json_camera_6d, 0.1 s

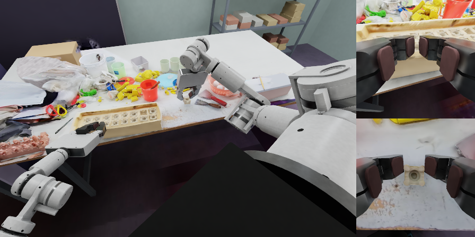R 52 -141 1113, -10 37 92, 97 -16 17, 35. L -410 32 894, 4 -34 94, 100 1 -3, 22. Base. Head -42 48. Camera 785, -1 -67 -74
{"right": {"position": [0.052, -0.141, 1.113], "rotation": [-0.212, -0.915, 0.343, 0.972, -0.161, 0.171], "gripper": 0.035}, "left": {"position": [-0.410, 0.032, 0.894], "rotation": [0.002, -0.942, -0.336, 0.999, 0.014, -0.033], "gripper": 0.022}, "base": [0.000, 0.000, 0.000], "head": [-0.736, 0.836]}

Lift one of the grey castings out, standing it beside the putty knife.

{"right": {"position": [0.052, -0.139, 1.114], "rotation": [-0.212, -0.915, 0.342, 0.972, -0.161, 0.172], "gripper": 0.034}, "left": {"position": [-0.410, 0.032, 0.894], "rotation": [0.002, -0.942, -0.336, 0.999, 0.014, -0.033], "gripper": 0.022}, "base": [0.000, 0.000, 0.000], "head": [-0.735, 0.836]}
